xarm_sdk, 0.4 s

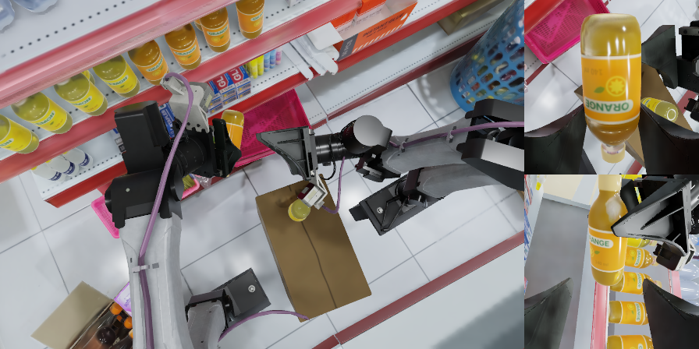R 248 4 634, 34 94 9, -34 3 94, 67. L 266 81 640, 26 -72 -65, -69 -61 40, 46. Camera 78 109 1229, 18 -11 -98, -50 -87 0
right.set_servo_cartesian([248.5, 4.1, 634.5, 84.6, 19.1, 158.2])
right.set_gripper_position(655)
left.set_servo_cartesian([265.7, 81.0, 640.1, 148.4, -40.7, -26.6])
left.set_gripper_position(450)

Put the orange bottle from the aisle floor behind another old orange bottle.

right.set_servo_cartesian([277.7, 42.7, 644.4, 84.0, 17.8, 158.0])
right.set_gripper_position(660)
left.set_servo_cartesian([266.7, 81.2, 638.9, 148.6, -40.5, -26.7])
left.set_gripper_position(0)
